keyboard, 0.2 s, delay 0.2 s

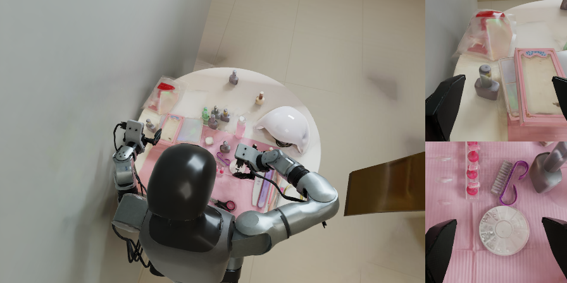R 91 849 333, -61 76 22, 34 0 94, 75. L -222 798 451, 28 36 89, 95 1 -30, 79. Camera 897, 0 90 45, 100 0 0

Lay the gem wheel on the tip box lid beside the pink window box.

R> d1 w1 L> x1
